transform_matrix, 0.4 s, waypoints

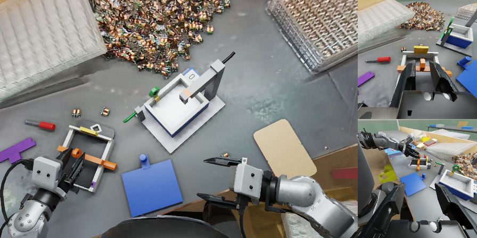R 157 -49 143, 17 92 -34, 98 -19 0, 60. L 213 237 67, 87 -27 -42, -29 -96 0, 27. Camera 107 3 718, 28 0 -96, 2 -100 0
right matrix: 0.066 0.983 0.174 0.157 0.335 -0.186 0.924 -0.049 0.940 -0.003 -0.341 0.143; gripper: 0.060
left matrix: 0.403 -0.293 0.867 0.213 -0.119 -0.956 -0.268 0.237 0.908 0.005 -0.420 0.067; gripper: 0.027

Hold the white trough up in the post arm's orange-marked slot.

right matrix: 0.066 0.982 0.174 0.157 0.335 -0.187 0.924 -0.049 0.940 -0.003 -0.342 0.143
left matrix: 0.400 -0.292 0.869 0.217 -0.125 -0.956 -0.264 0.236 0.908 -0.003 -0.419 0.061; gripper: 0.028
